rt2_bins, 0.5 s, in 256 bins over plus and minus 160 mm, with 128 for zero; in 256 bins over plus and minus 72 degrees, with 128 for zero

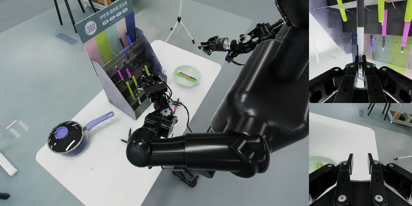R 358 -426 207, 87 -9 -49, 5 -96 27, 30. L 469 17 267, 84 -55 -3, 55 84 1, 9. Camera 103 451 860, 32 -45 -84, -82 -58 0

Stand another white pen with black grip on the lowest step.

0 128 128 128 128 128 128 168 126 127 71 127 133 129 255
